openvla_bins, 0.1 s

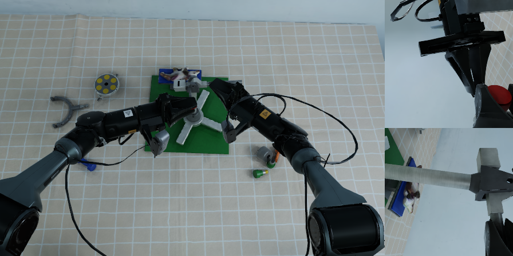R 58 -103 819, -72 -59 37, -15 -38 -91, 11. L -6 -51 785, 92 -25 30, -18 42 89, 23. Camera 927, 0 -40 -92

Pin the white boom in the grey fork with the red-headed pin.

128 128 128 128 128 128 0 129 126 129 126 129 129 0
